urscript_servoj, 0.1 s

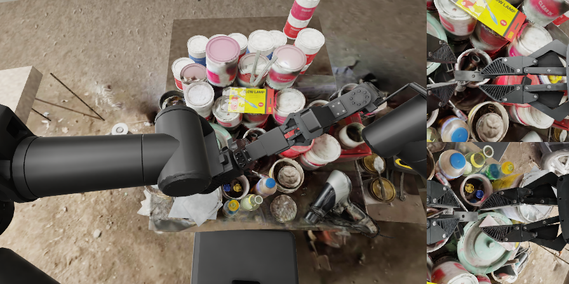R joints -49 -31 55 -109 4 31 80, 389 51 292, -18 54 -82, 86 49 13, 16. L joints 78 115 66 -142 91 44 30, 360 110 288, 45 -37 -81, -82 -52 -22, 30. Camera 171 204 845, 35 2 -94, 9 -100 1
servoj([-0.8513, -0.5405, 0.9632, -1.9034, 0.0683, 0.5467, 1.3980]) # right
rq_move(218) # right
servoj([1.3554, 2.0005, 1.1444, -2.4850, 1.5877, 0.7633, 0.5300]) # left
rq_move(184) # left

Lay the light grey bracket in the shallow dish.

servoj([-0.7489, -0.6324, 0.9121, -2.0593, 0.0501, 0.6501, 1.3410]) # right
rq_move(255) # right
servoj([1.3132, 1.9089, 1.1456, -2.5131, 1.5463, 0.8046, 0.4606]) # left
rq_move(182) # left
